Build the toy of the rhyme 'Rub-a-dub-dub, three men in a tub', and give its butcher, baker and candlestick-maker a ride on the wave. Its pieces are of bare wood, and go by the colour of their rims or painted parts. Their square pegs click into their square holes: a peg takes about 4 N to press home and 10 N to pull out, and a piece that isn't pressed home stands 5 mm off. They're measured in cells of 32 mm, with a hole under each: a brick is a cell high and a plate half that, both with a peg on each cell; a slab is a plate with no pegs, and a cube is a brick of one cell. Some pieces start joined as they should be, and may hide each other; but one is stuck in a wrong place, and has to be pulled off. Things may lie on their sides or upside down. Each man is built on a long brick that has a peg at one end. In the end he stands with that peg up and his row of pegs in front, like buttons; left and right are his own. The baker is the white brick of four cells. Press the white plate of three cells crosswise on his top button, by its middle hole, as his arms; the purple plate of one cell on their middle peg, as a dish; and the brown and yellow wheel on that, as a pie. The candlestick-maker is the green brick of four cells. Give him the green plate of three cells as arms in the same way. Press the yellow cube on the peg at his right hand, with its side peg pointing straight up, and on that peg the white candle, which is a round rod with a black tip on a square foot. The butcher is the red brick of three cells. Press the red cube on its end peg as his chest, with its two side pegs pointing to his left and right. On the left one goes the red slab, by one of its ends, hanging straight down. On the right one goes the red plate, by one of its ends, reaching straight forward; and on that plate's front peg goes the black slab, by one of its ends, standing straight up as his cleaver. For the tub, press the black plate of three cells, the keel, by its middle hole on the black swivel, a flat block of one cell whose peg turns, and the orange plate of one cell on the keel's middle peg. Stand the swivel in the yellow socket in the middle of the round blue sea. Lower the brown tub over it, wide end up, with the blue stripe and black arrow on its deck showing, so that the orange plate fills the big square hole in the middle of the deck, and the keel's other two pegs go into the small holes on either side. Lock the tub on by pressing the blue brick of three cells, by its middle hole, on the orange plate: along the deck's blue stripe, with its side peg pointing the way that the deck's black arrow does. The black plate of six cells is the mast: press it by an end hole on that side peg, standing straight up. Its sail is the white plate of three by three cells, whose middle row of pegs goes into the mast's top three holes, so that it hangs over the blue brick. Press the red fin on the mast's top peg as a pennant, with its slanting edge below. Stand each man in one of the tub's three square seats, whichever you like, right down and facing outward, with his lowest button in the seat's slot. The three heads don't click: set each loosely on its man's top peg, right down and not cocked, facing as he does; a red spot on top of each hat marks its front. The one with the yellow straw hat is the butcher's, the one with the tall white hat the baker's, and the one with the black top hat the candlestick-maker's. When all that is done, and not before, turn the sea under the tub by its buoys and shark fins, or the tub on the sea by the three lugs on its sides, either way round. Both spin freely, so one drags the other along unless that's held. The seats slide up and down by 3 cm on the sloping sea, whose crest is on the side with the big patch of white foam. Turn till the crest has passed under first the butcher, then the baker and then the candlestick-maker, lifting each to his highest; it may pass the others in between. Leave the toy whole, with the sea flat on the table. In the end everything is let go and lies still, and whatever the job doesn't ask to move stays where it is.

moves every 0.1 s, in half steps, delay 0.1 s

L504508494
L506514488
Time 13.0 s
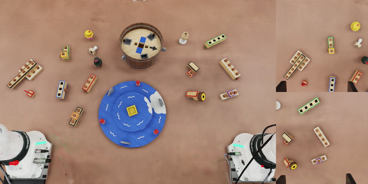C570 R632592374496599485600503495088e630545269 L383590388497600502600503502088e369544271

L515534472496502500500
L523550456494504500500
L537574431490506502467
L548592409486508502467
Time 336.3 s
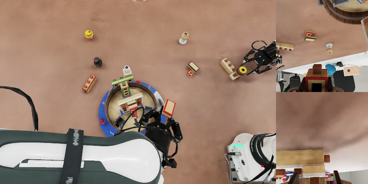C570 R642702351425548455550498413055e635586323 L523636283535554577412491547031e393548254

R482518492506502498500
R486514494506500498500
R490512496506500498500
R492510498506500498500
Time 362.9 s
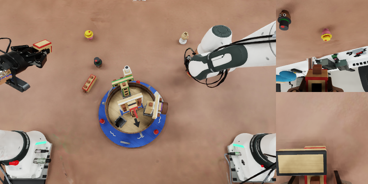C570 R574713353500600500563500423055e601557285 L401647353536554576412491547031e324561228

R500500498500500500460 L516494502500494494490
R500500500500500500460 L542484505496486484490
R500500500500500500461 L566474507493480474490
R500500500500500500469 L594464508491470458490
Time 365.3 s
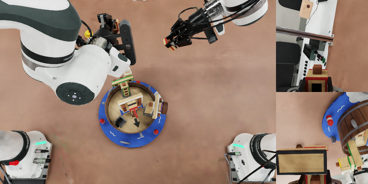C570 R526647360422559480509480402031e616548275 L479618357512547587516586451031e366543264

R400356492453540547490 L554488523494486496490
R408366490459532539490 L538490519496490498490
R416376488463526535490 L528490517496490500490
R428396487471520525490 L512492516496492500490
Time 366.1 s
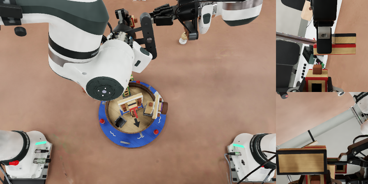C570 R502617362403524494494455411031e616547271 L491616359511547587522585451031e378544265

R490478490490502500490 L490498512494492502490
R494484490490502500490 L492498512496494504490
R494486488490502500490 L494498510
R494488488492502498490 L496500508
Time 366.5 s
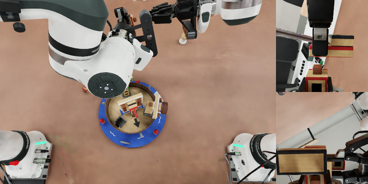C570 R501615362403522495494454411031e616546271 L490615360508549587524584450031e378544265

R496488488492502498490 L498502504
R496490488494502498490
R498490490
R502496494
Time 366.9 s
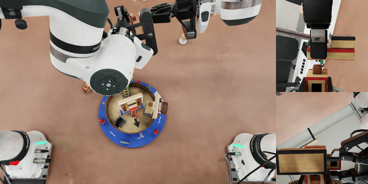C570 R500614361403523495493452413031e616546270 L490616361507549587522584450031e379545265

R506500496
R508506498
R506508498
R504506496
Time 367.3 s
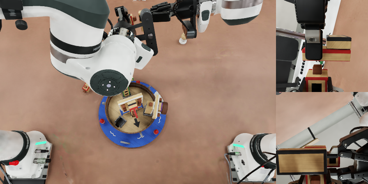C570 R500613361403522496492451413031e617546269 L490616360507550587522584450031e379545265

R502504494
R500502496
hold
hold
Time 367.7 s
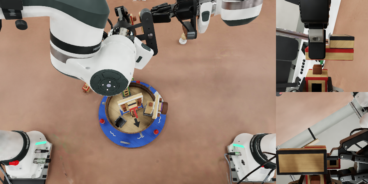C570 R500613361403523496492451413031e617546269 L490616360507549587522584450031e379545265

hold
L504498500
L510498500500504500490
L512496500
L514496500
L514498500
L512500502
L512500502
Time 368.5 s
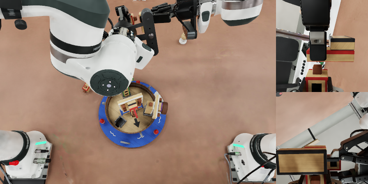C570 R500613361403523495492451413031e617546269 L491615360508549587522584450031e379545265

L510502502
L512502502
L512502502
L512502502
L512504502
L508502502
L506502502
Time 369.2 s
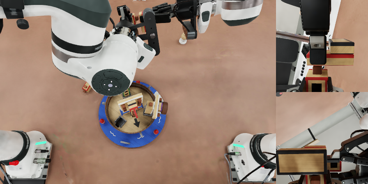C570 R500614361403523495493451413031e617546269 L492615360509549587521584450031e380545265

hold
hold
L500498502
L500498500
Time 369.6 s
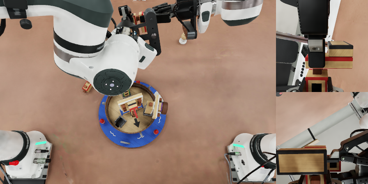C570 R500613360403523495493451413031e617546269 L493615360509549586521584450031e381545265

L502498500
L504500500
L506498500
L508498500
L508498500
L508498500
L506498500
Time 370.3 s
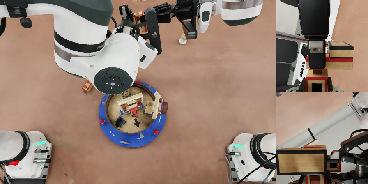C570 R501613361403523495493451413031e617546269 L494615360509550586521584450031e381545265

L506498498
L504498498
L504498498
hold
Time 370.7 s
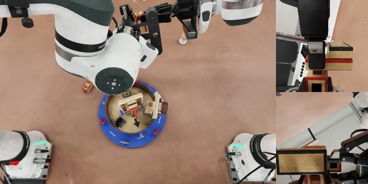C570 R501613361403523495493451413031e617546269 L494615360509550586521584450031e382545265

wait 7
R494502498 L500498500
R490502496 L504498500
R486504494 L508496500
R480506492498498500490 L512494500
R480504494 L516492500
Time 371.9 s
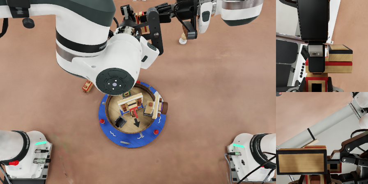C570 R500613360403523495493451413031e617546269 L495615360509550586521584450031e382545265

R482504494 L522490500
R482504496 L524490500
R482504496 L528488499
R482504496 L526488499
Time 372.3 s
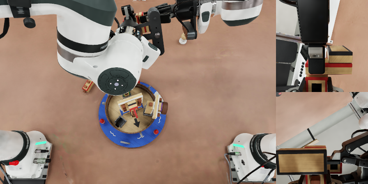C570 R500614360403523495493451413031e617546269 L495615360508550586521583449031e383545265

R482504496 L524488500
R482504496 L524488500
R482502496 L524488500
R484500496 L524486502
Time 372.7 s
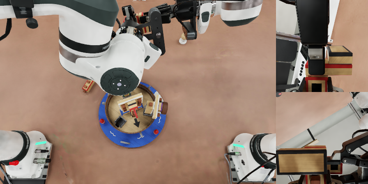C570 R500614360403523495493451413031e617546269 L495615360507550586521583449031e383545265

R484500496 L524486502504504496490
R484500496 L524486500504504496490
R484500496 L524486502504504496490
R484500496 L524486502504504496490
R484500496 L524486502504504496490
R484500496 L524486502504504496490
R484500496 L524486502504504496490
R484500496 L524486502504504496490
R488500498 L518490500502502498490
R492500498 L512492500
R496500498 L506496500
R498498498 L502498500500500500490
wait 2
L502498500500500500524
L502498500500500500524
L502498500500500500524
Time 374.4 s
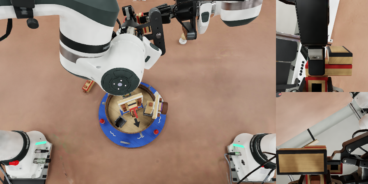C570 R500614360403523494493451413031e617546269 L496615360507550586521583449035e384545265

L500500500500500500517
R508500512
R510498514 L500504498
R510498514 L500504498
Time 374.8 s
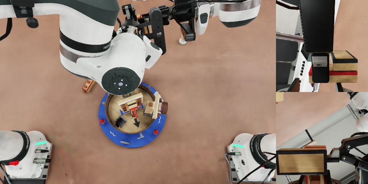C570 R499614358403523493495451413031e616546269 L496614360507550586521584450055e384545265

R508498514 L500504500
R506498510 L498504500
R504498506 L496504502
L496502502
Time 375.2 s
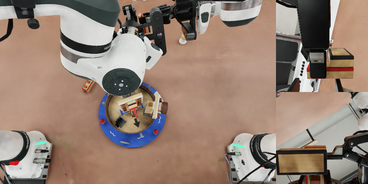C570 R500614360403523494494451413031e617546270 L496614360507550586521584450055e384545265

L496502502
hold
hold
L498498492
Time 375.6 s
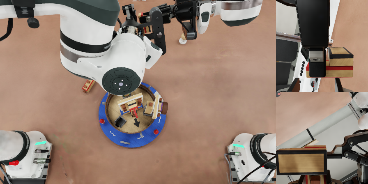C570 R500614360403523494494450413031e617546270 L496614360507550586521584449055e384545265

L498494486
L498490478
L495484470
L491474460
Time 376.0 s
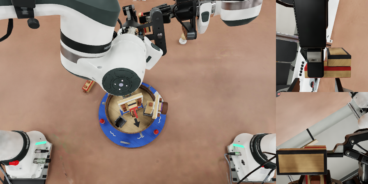C570 R500614360403523494494450413031e617546270 L497615359507551586521583449055e384545265

L487464450
L481462452
L479462456
L475466463
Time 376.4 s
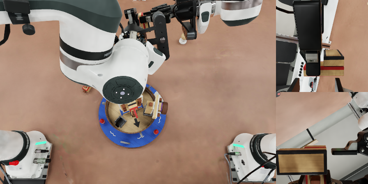C570 R500614360403523494494450413031e617546270 L498612354508551586521583449055e383545264

L471472465
L451472463500506506500
L433474459498512510500
L393478466494524516500
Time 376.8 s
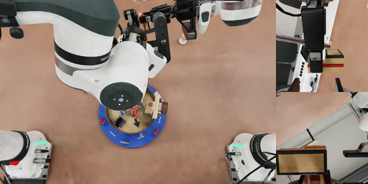C570 R500614360403523494494450413031e617546270 L497610350509551586521583449055e379545263

L361482475492534522500
L334486481489548528500
L320490486487558530500
L324494486489564530500e252550481
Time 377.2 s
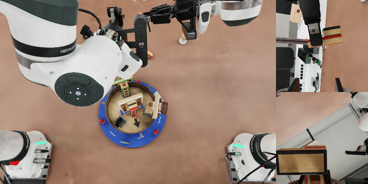C570 R500614360403523494494450413031e617546270 L483608349514557581502582443055e362544264

L334500479489564528500e265568477
L351518471489564528500
L369534467489562528500
L389556466487564530500
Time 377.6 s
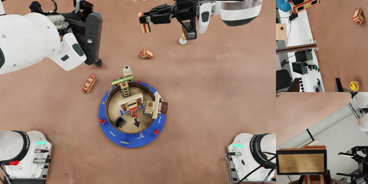C570 R500614360403523494494450413031e617546270 L461608351527566570471575441055e334550263

L405572466487564532500
L421588466487568532500
L437598463485570532500
L453610463483574534500e433566543
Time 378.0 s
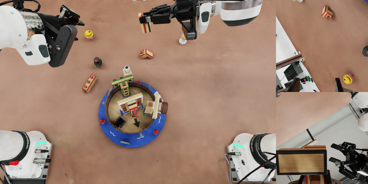C570 R500614360403523494494450413031e617546270 L446620351532577556441562449055e317560265

L465614463483576536500e451554553
L473620465483576538500
L481622466483576538500
L485628468483576540500
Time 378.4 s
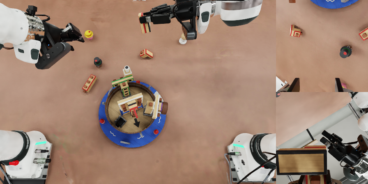C570 R500614360403523494494450413031e617546270 L439639350533588535415544471055e312566273

L489628474483578540500
L492634484483576542500
L492638490485574544500e580484598
L492644496487570544500e602474594
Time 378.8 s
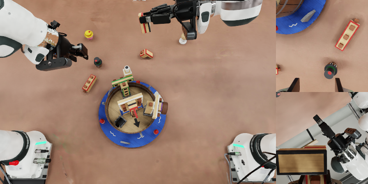C570 R500614360403523494494450413031e617546270 L437660346526596514403525503055e315569286

L490646500491566544500
L488634504495556540500
L488622506497548534500
L492598508501536526500
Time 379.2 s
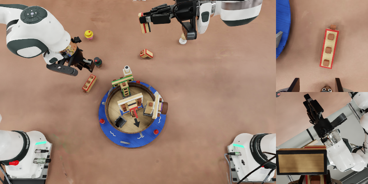C570 R500614360403523494494450413031e617546270 L435683344510599500406510532055e328568301

L494584510504526518500
L498558510506516510500
L500540506506512504500
L500520506506508502500
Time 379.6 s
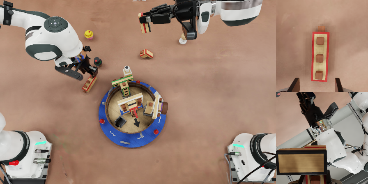C570 R500614360403523494494450413031e617546270 L434696345501600497409503542055e337569309

L502508504506508500500
L504500502506506500500
L506498502506508500500
L504498500506506500500
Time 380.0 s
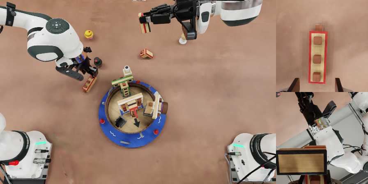C570 R500614360403523494494450413031e617546270 L434698346501600497409502542055e338569310

L504498500506508500500
L506498496506506500500
L506498494
L504500490
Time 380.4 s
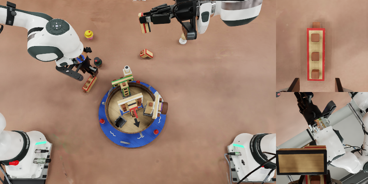C570 R500614360403523494494450413031e617546270 L434698347501600500411501545055e338569310

L502500490
L500502492
L498502496
hold
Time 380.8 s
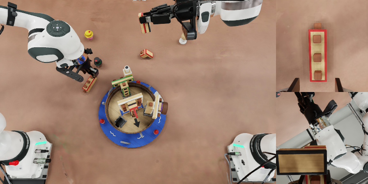C570 R500614360403523494494450413031e617546270 L434698346501600500411500546055e339569310

hold
hold
hold
hold
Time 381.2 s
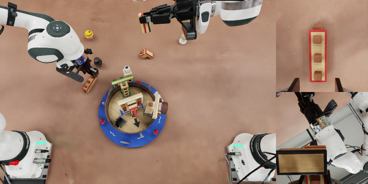C570 R500614360403523494494450413031e617546270 L434698346501600500411500545055e339569310

hold
hold
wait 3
R508504502 L498492500500496500500
R516506502 L494486500502490500500
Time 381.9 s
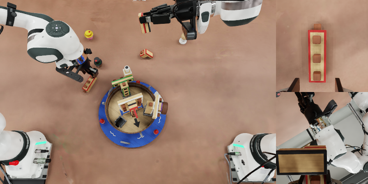C570 R500614360403523494494450413031e617546270 L434698346501600500411501545055e338569309

R542514501 L482470500504478498500
R566522499 L468458501506466498500
R602534496 L452444503510450498500
R630540491 L438434503514438498500
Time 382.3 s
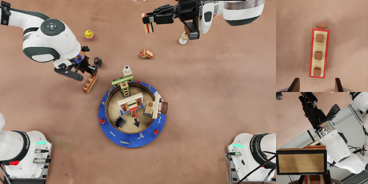C570 R504616361403524494493450414031e618546270 L433694346503600503406502534055e335568305

R656542485 L428430501516428498500
R672540478506502504490 L422432498516420498500
R678538474508502504490 L422438494514416496500
R675536472508502506490 L426444490512416494500
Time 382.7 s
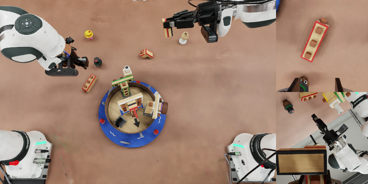C570 R526625363403525493492448415031e622546270 L425681348506599514400506499055e327562290

R671536470506500506490 L438446489512416490500
R667536473506500506490 L448444489512416486500
R666538477506500506490 L468440491510418482500
R664540479508500506490 L484436492510418478500
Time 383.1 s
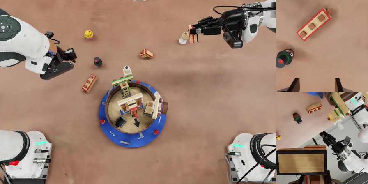C570 R552633362403525494492448415031e628545270 L415671349503597526411514457055e322558273

R658542483508500506490 L508438498509420474500
R652548487506500504490 L524444504507420472500
R636548491506500504490 L538456509507420470500
R620548496506500504490 L548466517505420470500
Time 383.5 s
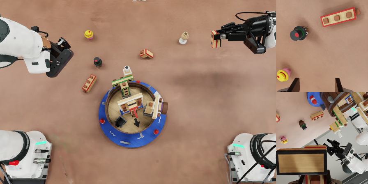C570 R577639360403524494492448415031e632546272 L416661351504593536439530427055e322556265

R596538500508498502490 L559476527505420470500
R580532504508496502490 L565486537505420470500e612444510
R554522505508496502490 L573498541505420470500e636438515
R536514505508496502490 L579506542503420472500
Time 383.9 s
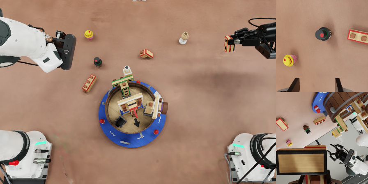C570 R593645359403523495492448415031e633548278 L424655353507590542480543412055e327554264

R520506504508496502490 L583514544501420472500
R510500502508496502490 L587516544499420470500
R504496500508498502490 L591516546499420468500
R504496500510498502490 L595516544499422466500
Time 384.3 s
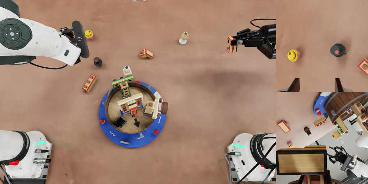C570 R596646359403523494492447415031e632549282 L434655357505588547524545414055e343547266

R504496498510498502490 L599516542497422464500
R504496498510498502490 L603516540495422462500
R502496498508498502490 L605518540493422462500
L607520540491422462500
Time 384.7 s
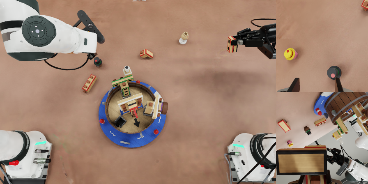C570 R596646359403523494493450414031e632549282 L446655362505587549564534432055e359544268

L607522540489422462500
L607524540487422462500
L605526540485422464500
L605528540485422464500
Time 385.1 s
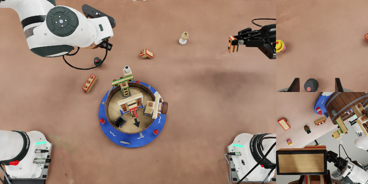C570 R597646359403523495493451413031e632549282 L459656365505589545591514462055e374545270

L603530538483424466500
L603534538483424466500
L599538536479424466500
L595540536477422468500e609546532
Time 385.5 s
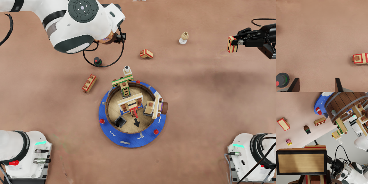C570 R596646359403523494494451413031e632549282 L474659369507592538599490505055e389548273

L589544538475422471500e603550536
L583546536473422471500
L579552536469422473500
L577556532467422475500
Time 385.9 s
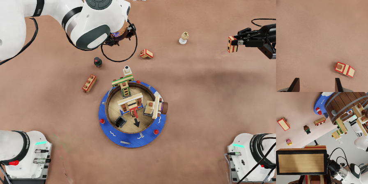C570 R596646359403523494494451413031e632549282 L483663373510594531589477540055e399553276

L575564530465424475500
L575568528464424477500
L575574528464424477500
L575578528462424479500
